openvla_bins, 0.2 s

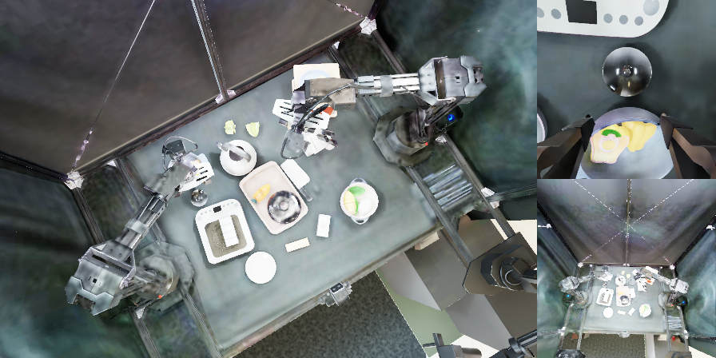R 80 -156 982, -9 23 97, 95 30 2, 45. L -241 20 1069, -9 16 98, -91 39 -15, 60. Camera 1127, 0 -19 -98

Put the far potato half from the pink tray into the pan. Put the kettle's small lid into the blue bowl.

136 115 126 123 130 144 0 130 133 134 128 128 128 255
